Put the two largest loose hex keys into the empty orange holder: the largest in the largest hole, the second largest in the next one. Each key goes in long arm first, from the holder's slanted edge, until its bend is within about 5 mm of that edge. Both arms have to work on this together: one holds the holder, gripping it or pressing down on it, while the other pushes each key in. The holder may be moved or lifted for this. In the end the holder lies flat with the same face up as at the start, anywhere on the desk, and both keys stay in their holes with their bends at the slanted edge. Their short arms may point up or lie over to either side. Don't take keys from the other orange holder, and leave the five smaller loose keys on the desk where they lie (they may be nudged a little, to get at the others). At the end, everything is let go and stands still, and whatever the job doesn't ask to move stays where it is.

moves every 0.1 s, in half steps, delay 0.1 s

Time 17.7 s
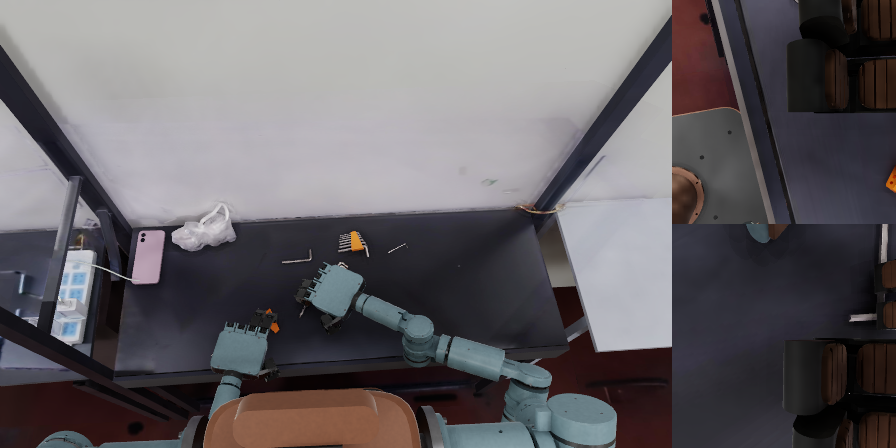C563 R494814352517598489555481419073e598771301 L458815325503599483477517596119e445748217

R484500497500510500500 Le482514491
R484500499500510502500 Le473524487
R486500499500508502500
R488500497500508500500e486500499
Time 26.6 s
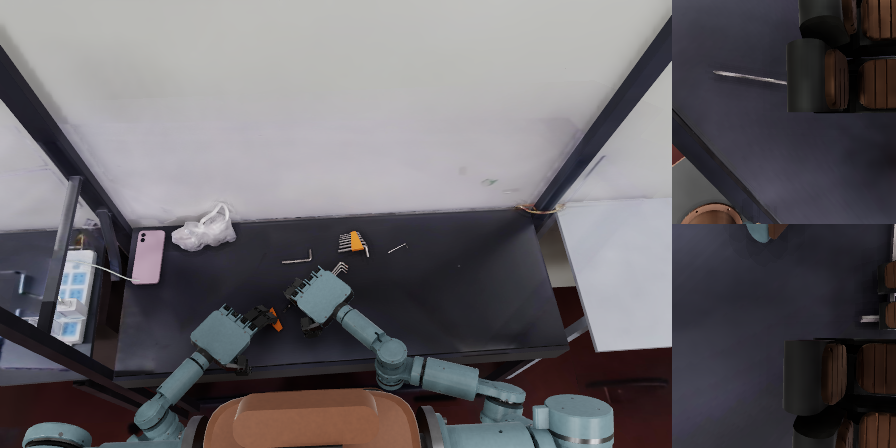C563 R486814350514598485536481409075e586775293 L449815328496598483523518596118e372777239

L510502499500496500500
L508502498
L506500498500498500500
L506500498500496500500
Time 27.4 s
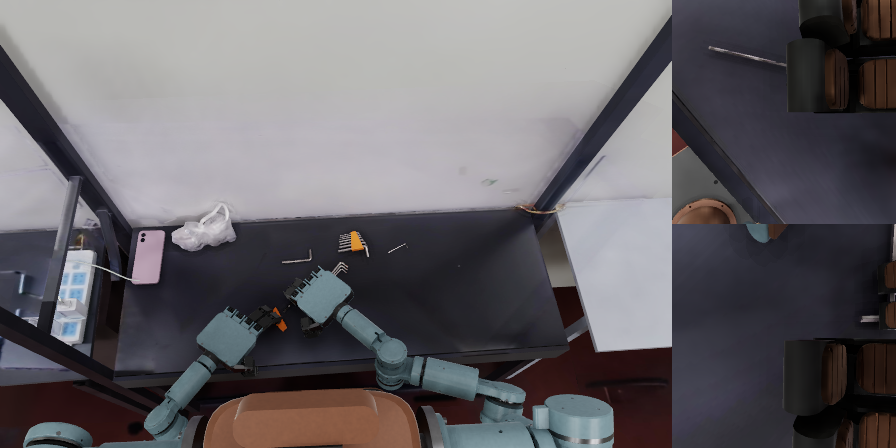C563 R486814350514598485536481409075e586775293 L452815328497598482518518597118e379778236

L504500498500498500500
L504502498e519502487
L506502498
L506500498500496500500
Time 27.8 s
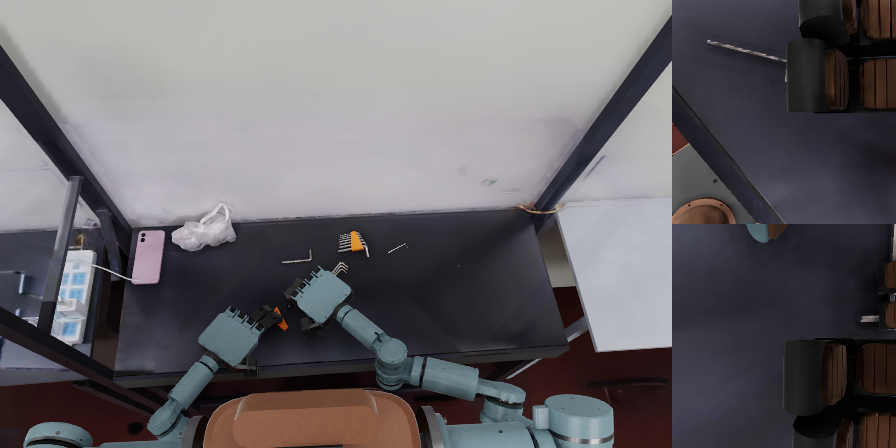C563 R486814350514598485536481409075e586775293 L453815328497598483517518597118e381778235

L504502498
L504502498e504500500
L504502500498498500500e502500502
L504502500
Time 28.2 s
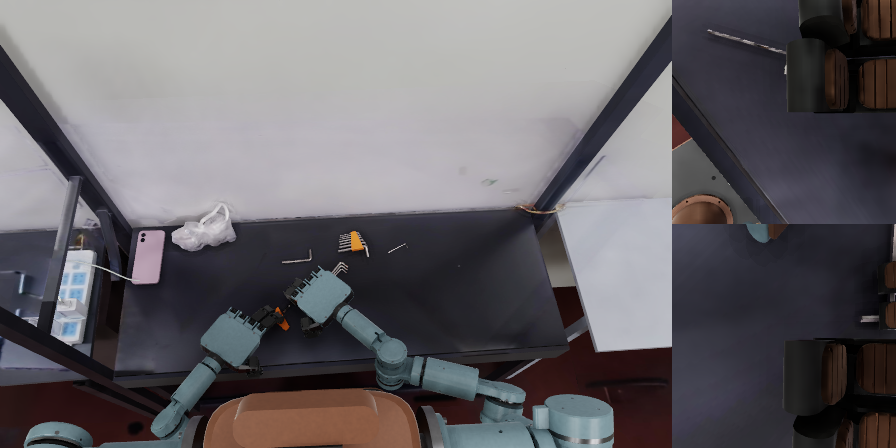C563 R486814350514598485536481409075e586775293 L454815328497598482516518597119e383779233

L504500498
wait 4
R502500502
R504500504
R504500504
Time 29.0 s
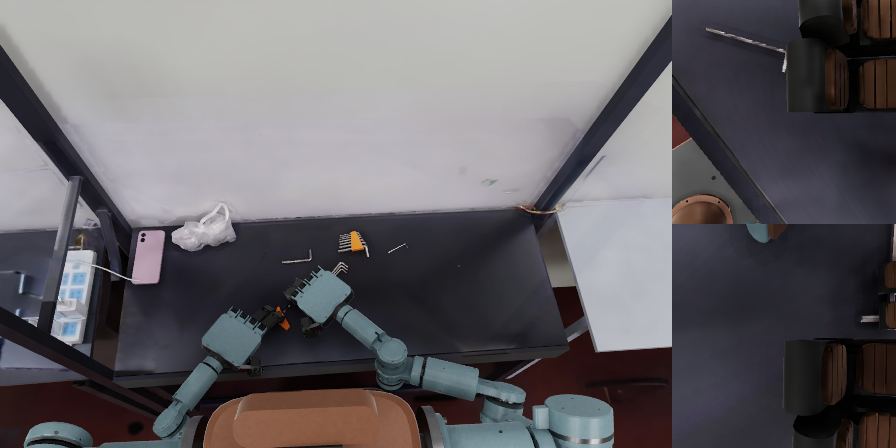C563 R486814350514598485536481409075e586775293 L454815328497598482515518597119e384779234

hold
R502500502498498502500
R504500502
R504500504
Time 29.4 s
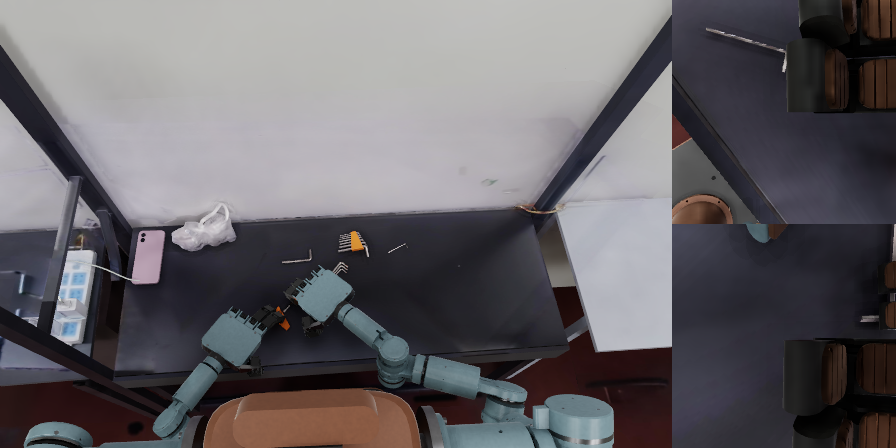C563 R486814350513598484537480409075e587775294 L454815328497598482515518597119e384779234

R502500504
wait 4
R502500502
R504500502
R504500504
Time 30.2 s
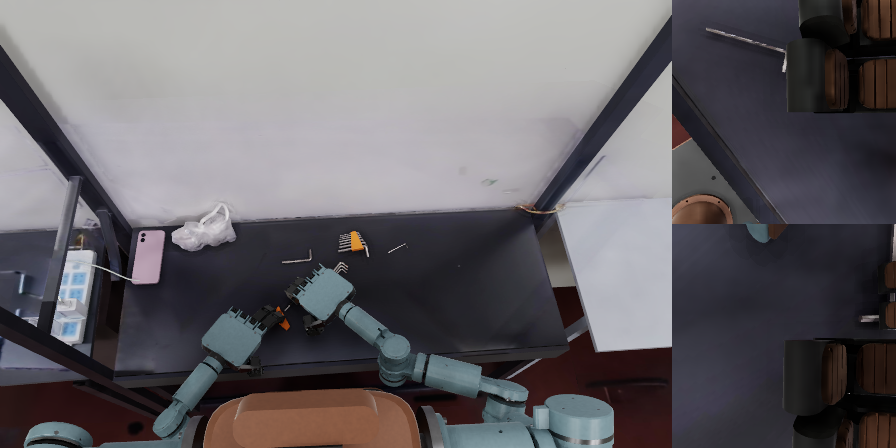C563 R487814351513598484537480409075e588775294 L454815328497598482515518597119e384779234

hold
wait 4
L502502500
L504502502
L504502502
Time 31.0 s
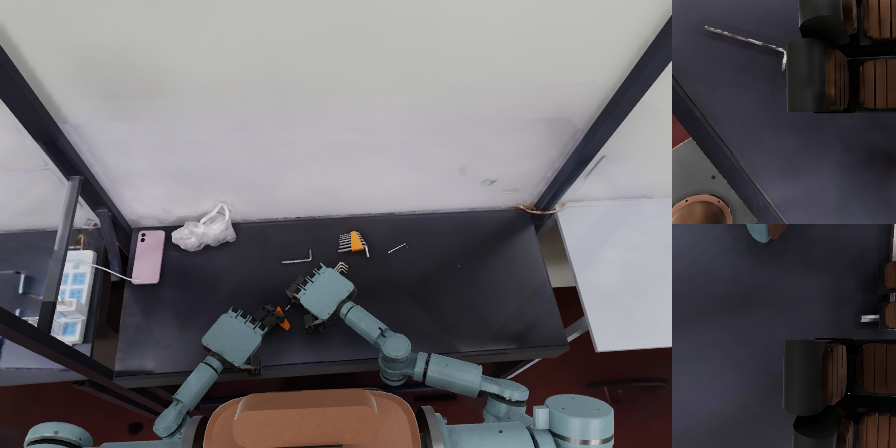C563 R487814351513598484537480409075e588775295 L455815328497598482515518597119e385779234

L504502502
hold
L504500502
L504500502
